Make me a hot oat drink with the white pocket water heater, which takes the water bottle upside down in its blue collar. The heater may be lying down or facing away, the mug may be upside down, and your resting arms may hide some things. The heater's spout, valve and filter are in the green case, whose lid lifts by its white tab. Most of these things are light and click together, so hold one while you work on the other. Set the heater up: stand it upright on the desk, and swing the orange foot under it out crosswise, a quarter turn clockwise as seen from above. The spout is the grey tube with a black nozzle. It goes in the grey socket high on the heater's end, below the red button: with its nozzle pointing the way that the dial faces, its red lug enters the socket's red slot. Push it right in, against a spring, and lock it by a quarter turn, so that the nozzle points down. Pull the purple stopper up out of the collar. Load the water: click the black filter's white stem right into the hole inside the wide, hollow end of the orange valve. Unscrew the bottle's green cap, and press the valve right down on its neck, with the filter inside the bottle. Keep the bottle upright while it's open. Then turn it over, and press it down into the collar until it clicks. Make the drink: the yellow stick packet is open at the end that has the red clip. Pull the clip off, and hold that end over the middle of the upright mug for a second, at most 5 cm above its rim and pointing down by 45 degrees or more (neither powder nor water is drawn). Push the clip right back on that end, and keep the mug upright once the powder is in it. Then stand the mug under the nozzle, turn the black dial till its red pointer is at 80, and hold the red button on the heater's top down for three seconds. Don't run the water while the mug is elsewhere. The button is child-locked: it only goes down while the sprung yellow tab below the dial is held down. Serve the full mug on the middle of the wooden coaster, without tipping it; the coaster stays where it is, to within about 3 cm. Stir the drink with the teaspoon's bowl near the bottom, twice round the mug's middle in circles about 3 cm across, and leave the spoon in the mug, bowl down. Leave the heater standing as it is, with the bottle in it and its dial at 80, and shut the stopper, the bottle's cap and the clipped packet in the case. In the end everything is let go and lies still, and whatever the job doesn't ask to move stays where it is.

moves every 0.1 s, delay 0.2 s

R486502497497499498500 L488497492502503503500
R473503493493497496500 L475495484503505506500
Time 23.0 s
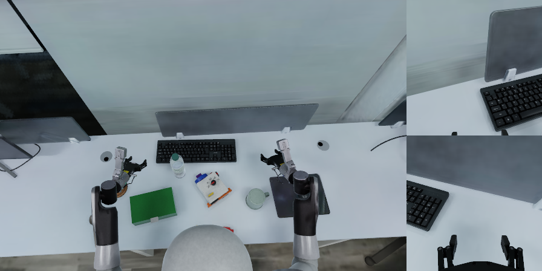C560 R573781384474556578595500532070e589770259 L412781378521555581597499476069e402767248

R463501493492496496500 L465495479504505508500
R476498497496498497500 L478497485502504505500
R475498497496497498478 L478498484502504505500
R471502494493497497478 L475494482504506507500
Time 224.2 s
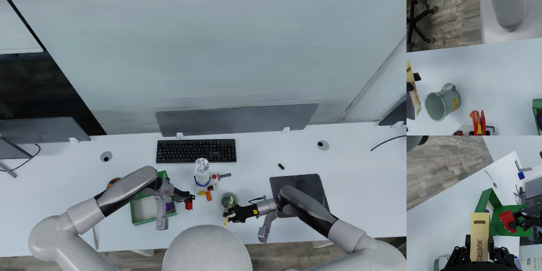C560 R515776305409539488460418541026e622714262 L478776323550586493413550496016e385701280

R496512492517500495490
R494511491517499495490
R483503485510496498490
R472497480503493500490
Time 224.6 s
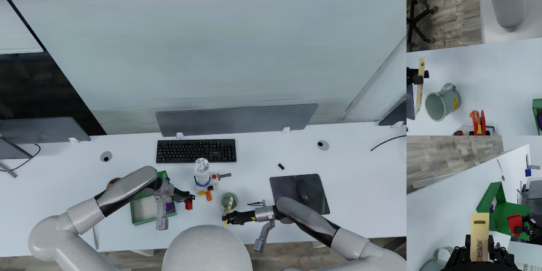C560 R513782303412548498452414518026e623714259 L478776323550586493413550496016e385701280

R467496477502491500490
R479496485501494500490
R480496486500495500490
R473495484500493500490
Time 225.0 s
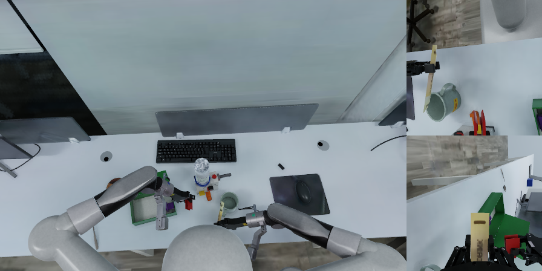C560 R503781296413549492450414511026e621716265 L478776323550586493413550496016e385701280

R466492479500491501490e488513524
R479494486501494501490e492511514
R479496484500495501490
R473496482500493500490
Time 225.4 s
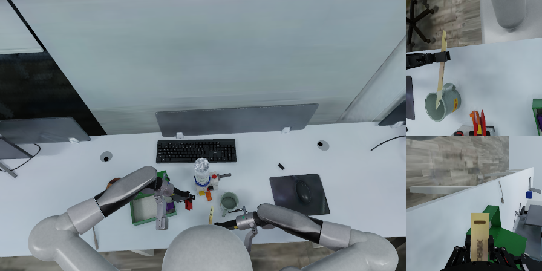C560 R493779290414549485450414506026e617718273 L478776323550586493413550496016e385701280

R468493478500491500490
R479495486500494500490
R482495489500495501490
R482496491500496501490
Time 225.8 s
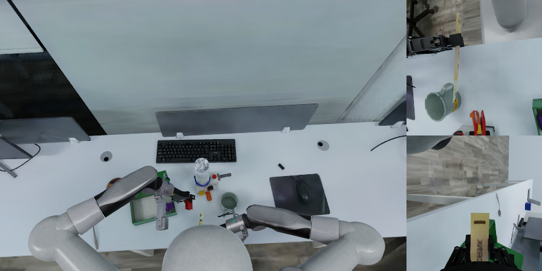C560 R484777284416549477449414502026e612721280 L478776323550586493413550496016e385701280

R482496492500496500490
R485497493500496500490
R489497495e492507508
R494498502e495506504
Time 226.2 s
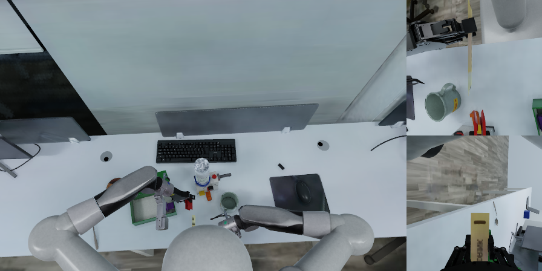C560 R477776281418549472449414499026e608723285 L478776323550586493413550496016e385701280

R496499506
R497500507
R498500507500499500490
R498499508
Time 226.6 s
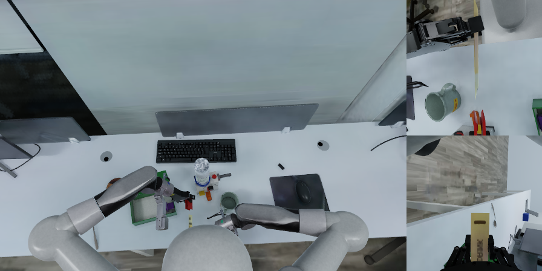C560 R476776282418549471449414499026e606724287 L478776323550586493413550496016e385701280

R497499508
R498499504
hold
hold
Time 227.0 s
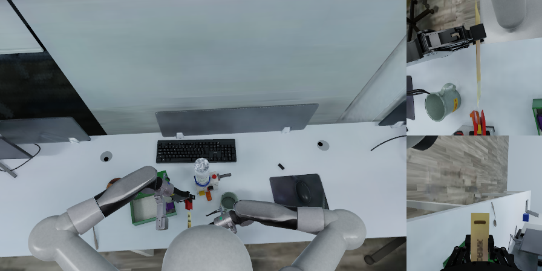C560 R475776284418549471449414499026e605724288 L478776323550586493413550496016e385701280

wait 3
R500500503
R500499506
R500499507
R500499507
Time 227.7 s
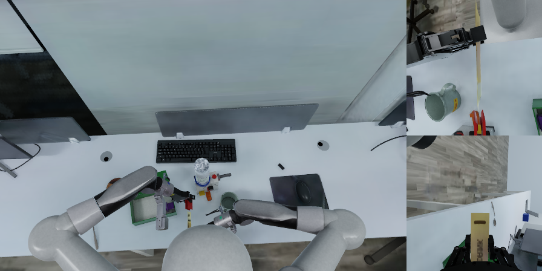C560 R475776286418549471449414499026e605723289 L478776323550586493413550496016e385701280

R500500507
R499500506
R499500506
R499499507
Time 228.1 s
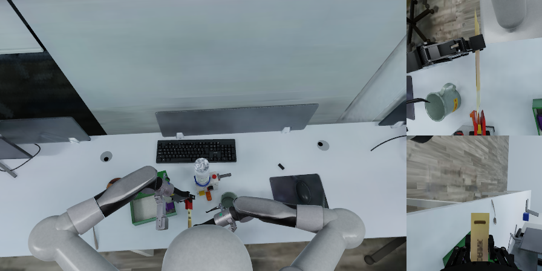C560 R475776288418549471449414499026e604723289 L478776323550586493413550496016e385701280

R499499506
R499499506
R499500508
R499500508
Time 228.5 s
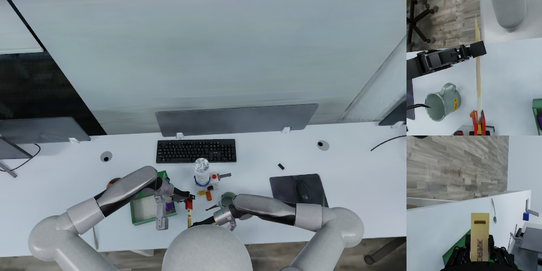C560 R475776290418549471449414499026e604723290 L478776323550586493413550496016e385701280

R500499507
R500499507
R499499507
R499499507
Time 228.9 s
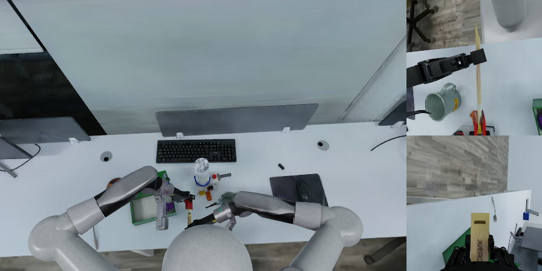C560 R475776293418549471449414499026e603723291 L478776323550586493414550496016e385701280

R499499509
R499500509
R499500510
R499500510
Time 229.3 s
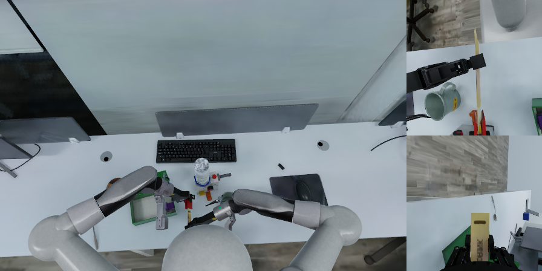C560 R475776295418549470449414499026e602723291 L477776324550586494413550496016e385701280

R499499509
R500499508
R500499509
R499500509
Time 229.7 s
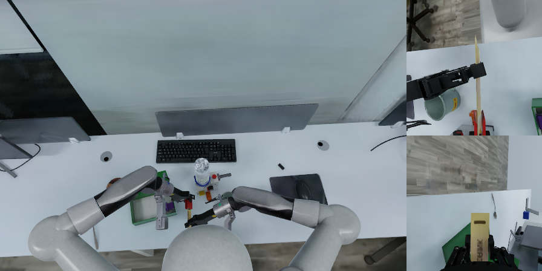C560 R475776298418549470449414499026e601723292 L477776324550586494413550496016e385701280

R499500509
R499500512
R499500512
R499500511 L501499498
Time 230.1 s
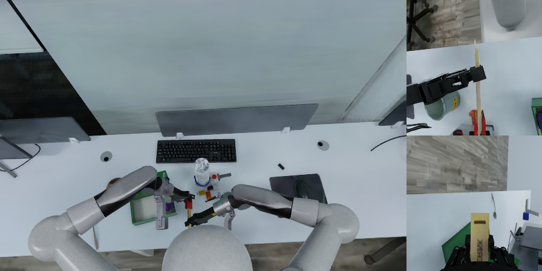C560 R475776299418549469449414499026e601723293 L477776324550587494413550496016e385701280

R500500500500500500490 L502499497
L502500496
L502500497
L502499497
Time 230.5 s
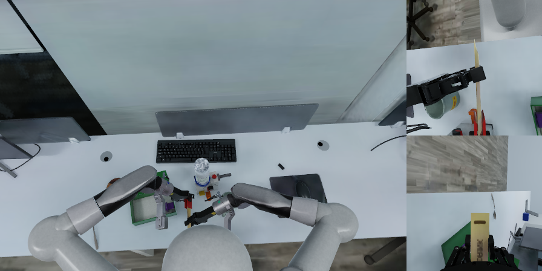C560 R475776299419549468449414499026e600723293 L477776324550587494413550496016e385701280

L502499498
R500500502500501500522 L502500498
R500500502500501500522 L502500498
R500500502500501500520 L502500498
R500500501500500500505
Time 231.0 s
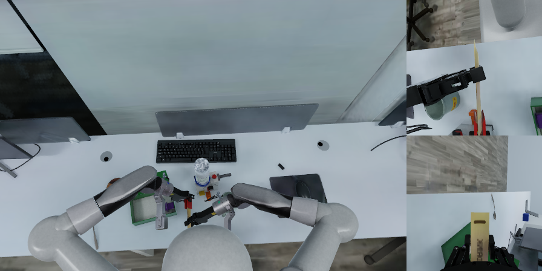C560 R475776299418549469449414499045e600723293 L477776323550586493414550496016e385701280

hold
hold
hold
hold
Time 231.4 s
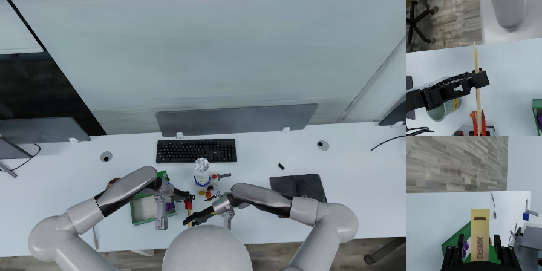C560 R475776299418549469449414499047e601722292 L478776323550586493414550496016e385701280

hold
R513493505
R525486510
R523487511
R521492509502505494487
R523495507503508489487
R520497506504510486490 L492502502501493499490
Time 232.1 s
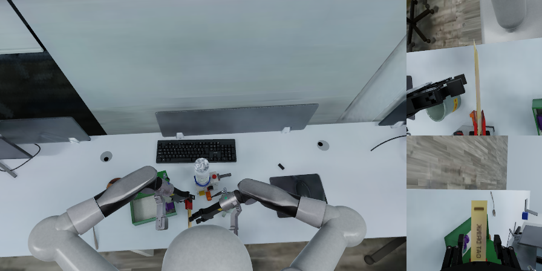C560 R483772303419552471446416500044e605718289 L477776323550586493414550496016e384701279

R515501503504511485500 L483504504501485499490
R512503501504510485500 L478505503499481499490
R512505501504510485500 L478505503499481499490
R513506503504510485500 L478505502500481499490
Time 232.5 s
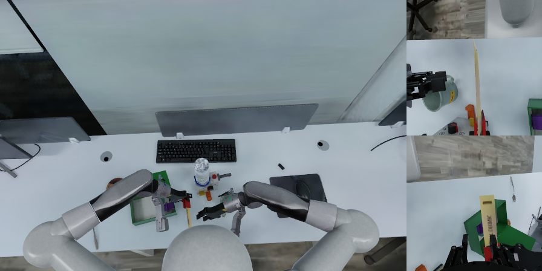C560 R491773305431571488428431506034e609712286 L471777326551586505417551479016e380703272

R513507502503509485500e496496504 L478505502500481499490
R512508503503509484500e492498509 L477505502500482498490
R510509503502509485500 L477505502500482498490
R511510502503509485500 L475506502499481498490
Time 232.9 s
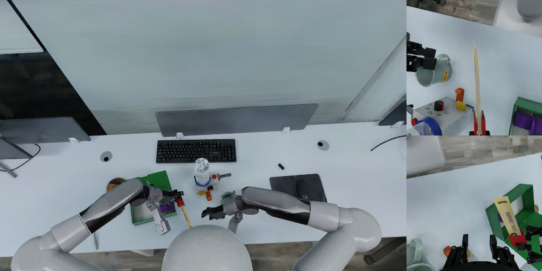C560 R496776308446584499417447514034e607709288 L464779328550585517424552460016e375704264

R512511503503509484500 L475506502500481497490
R513512503503508484500 L473507501500481497490
R514512504504509484500 L472508500500481497490
R515513504504509484500 L472508501500481497490
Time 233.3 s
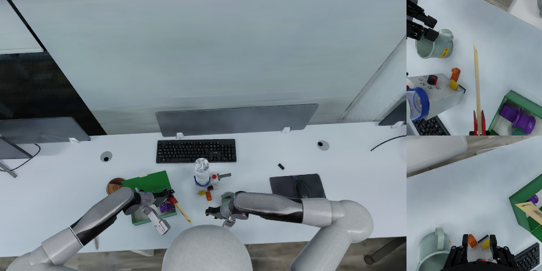C560 R502781310470595510409468527034e600707294 L452782330545583532442555440016e371706252

R516514502504508485500 L472508501500482497490
R517515503504509485500e471478516 L472508500500482496490
R518515503504510484500e466473516 L473508500500481496490
R518513507506509483500 L474508500500481497490
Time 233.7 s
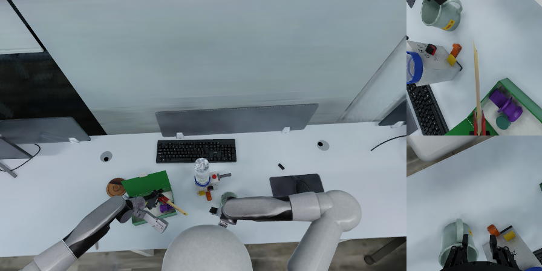C560 R508787311490598516409485537034e592703300 L442784331540581543459557429016e369707244

R518514505505509484500 L475507499500481497490
R510509502503505491500 L476507499500481498490
R503504500501501497500e485482502 L477507499500482498490
Re489478499 L480507499500482498490
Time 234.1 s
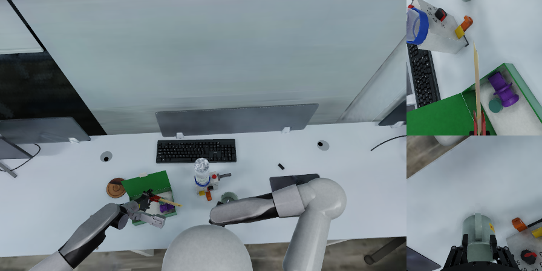C560 R515791313512597523412500547034e581696305 L431787332529580553483559421016e368708237

R502498503 L479508498500481498490
R501499502 L482507498500483498490
Re494488498 L484506498500486498490
Re492485498 L488504499500489498490
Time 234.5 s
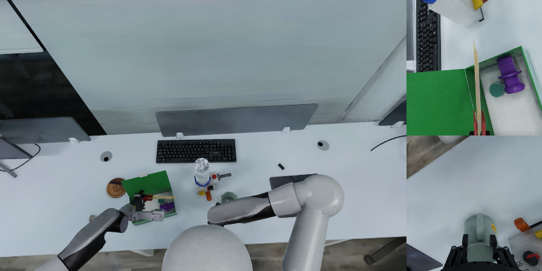C560 R515791313512597523412500547034e577691305 L422790332516579560506559420016e368708234

R501499502 L493503498500494499490
L495502499500495500490
L494502499500494499490
Re495490498 L494502499500494499490
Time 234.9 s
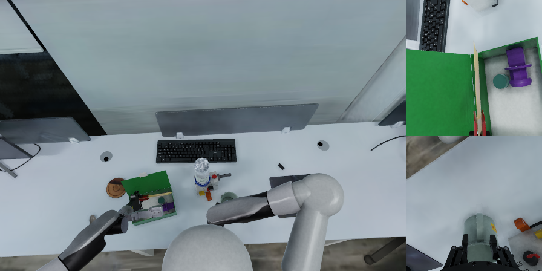C560 R515791313512597523412500547034e575687304 L418791332510578561516560421016e368708233

Re494489498 L494503499500494499490
R501499502 L494503499500494499490
L495502499500495499490
L498501499
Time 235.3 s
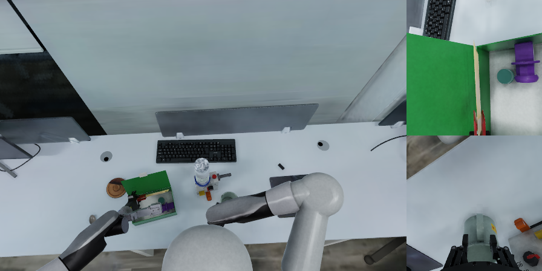C560 R515791313512597523412500548034e574685304 L415792332505578562524560423016e368709234

hold
hold
hold
R501513505500498500500 L501511500
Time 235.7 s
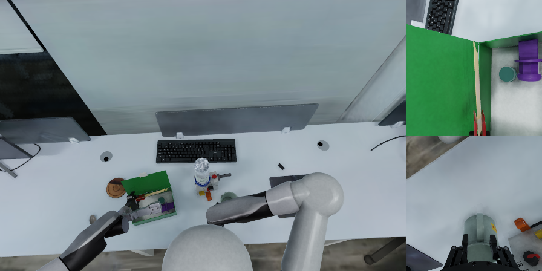C560 R515792313512597523412499547034e573687305 L414793332504578563526560424016e368709235

R502527511500495500500 L500522500
R505532508499497499500 L500529499
R505530505 L500529498
R502518502499500500466 L500529498
R501507499499500500466 L500529498
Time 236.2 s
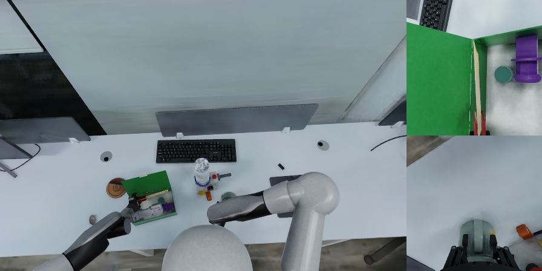C560 R516802317511596524410500544034e572690306 L414801332504578563526560424016e368710239

R500501499500500500478 L500517499499500501514
R500500499500500500488e504505500 L500507499499500500513
R500501499500500500488e504505500 L500500501500500500511
R500501499500500500488
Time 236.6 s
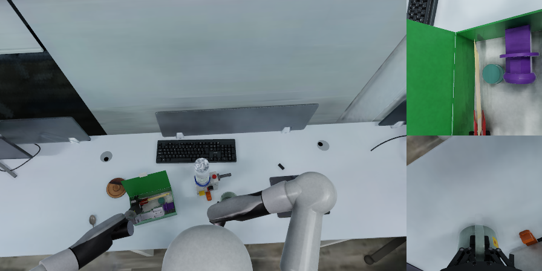C560 R516803317511596524410500544012e572692307 L415809332504578562526559424026e369711244

hold
hold
hold
hold
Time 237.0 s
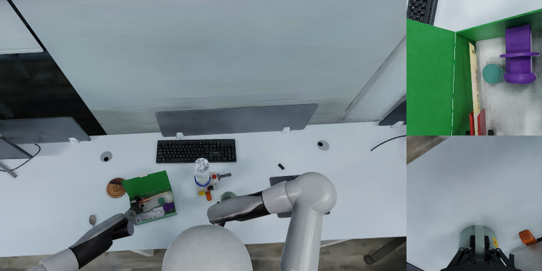C560 R516803317511596524410500544012e572693307 L414809332504578562526559424027e369711242

hold
L500490493
L499480485
L498474484
L498474489
L498479493
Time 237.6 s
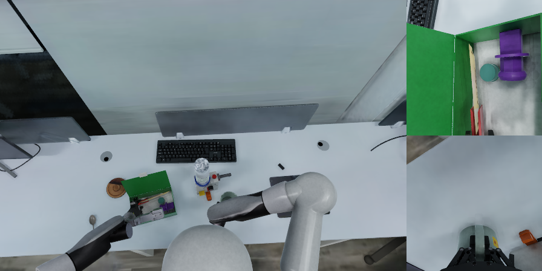C560 R516803317511596524410500544012e572693307 L414802327504579562525559423027e368709236

L498483497
L499485499
Re504504500 L499486500
Re504505500 L499488500
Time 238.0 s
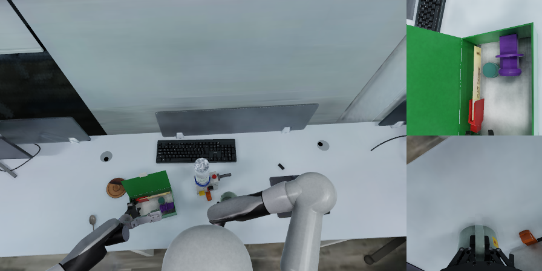C560 R516803317512596524410500544012e573693307 L414796325504579562525559423027e368708229

L499490500
L499491501
L499491500
L499491500
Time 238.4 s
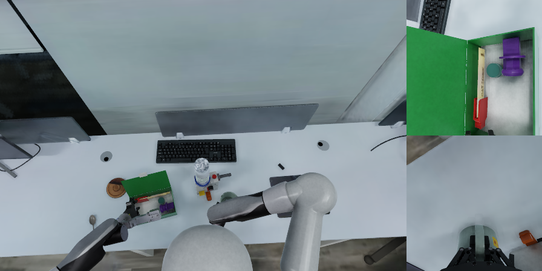C560 R516803317512596524410500543012e573694307 L414792325504578562525559423027e368708227

L500493500
L499496501
L499499500
hold
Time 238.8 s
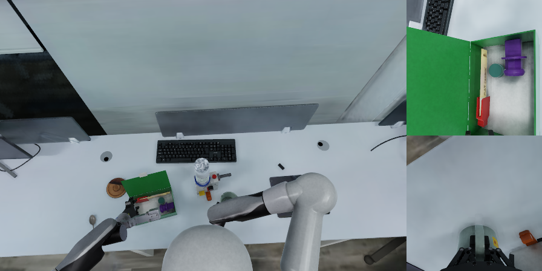C560 R516803317512596524410500544012e574694307 L414790325504578562525559424027e369708225

hold
R505488503500498500490 L494477504499501497505
R510475506500495500490 L488455508497503494505
R516479515501492501490 L483448514499502495500
R520490520501490501490 L484456513500501496500
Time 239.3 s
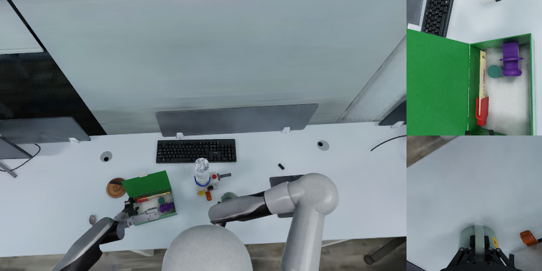C560 R518800317511597522408501540012e577692305 L413783325510581558525555420031e369708222

R524498519501491500490 L487461510500501496500
R516498514502494500490 L491474507500501497500
R513499513501495500490e519506492 L492477512499502495500
R514501515501492500490e523510491 L491474517496503492500
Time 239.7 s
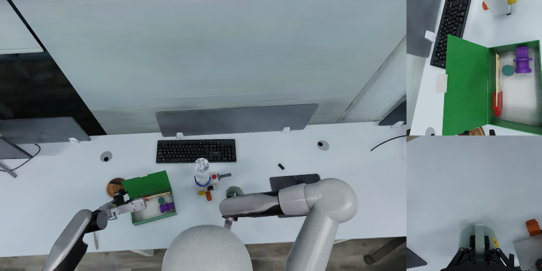C560 R526798323507597524404500528012e586688300 L408768329515581557526552419032e370709219

R517503516500493500490 L489469522497503492500
R507508517500496500490 L495477529496505490500
R497512521e499517505 L500486535494507488500
R495510515e499518506 L501493527495505492500
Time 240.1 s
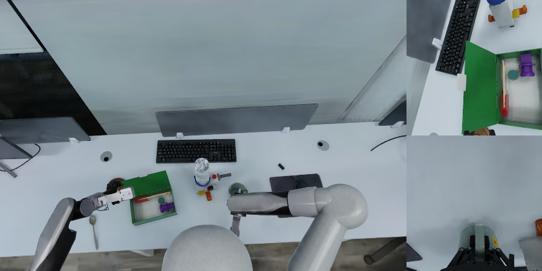C560 R530800328505597525402500518012e591692298 L406759336529582550528543414032e369708226

R492506514 L510500523495505491500
R489501520 L519505523493506488500
R490499518 L515507519494505492500
R491498515 L516508511495504493500
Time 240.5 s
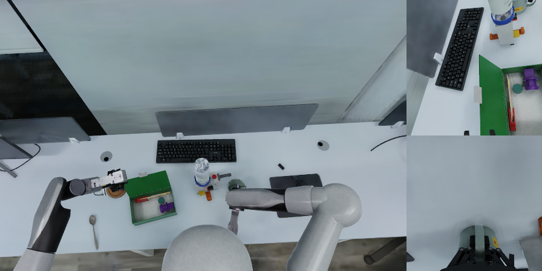C560 R527803335505597525402501518012e589696301 L411758347547579539526531408032e369706241

R492498515 L518508506495504492500
R492498514e495505504 L517509505496504494500
R493498512e496505503 L513508504497503495500e503506514
R494499509 L511507503497502496500e503506511
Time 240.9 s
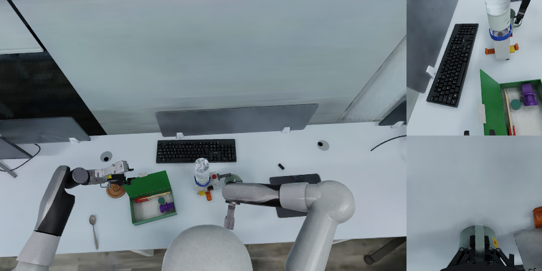C560 R525803339505597525402501518012e586697302 L417760350555577533523524406032e370706249

R496498507 L507505502498501497500
R496499507 L504502501
R496500508
R495500509
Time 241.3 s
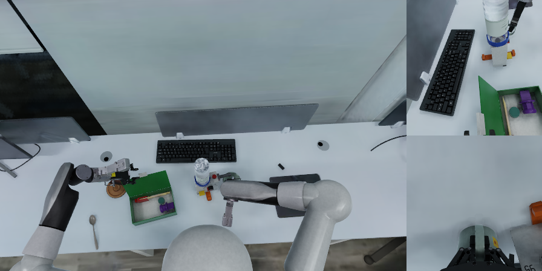C560 R524803341505597525402501518012e585698303 L419762351558575530522521405032e371707253

R495501508
R495501508
R500500500
R500500500
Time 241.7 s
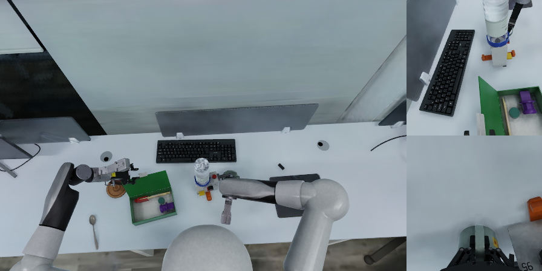C560 R522803344505597525402501518012e583698304 L420762351559575530522521405032e371707253

hold
hold
hold
R500500501499500500522 L508513502500498500500
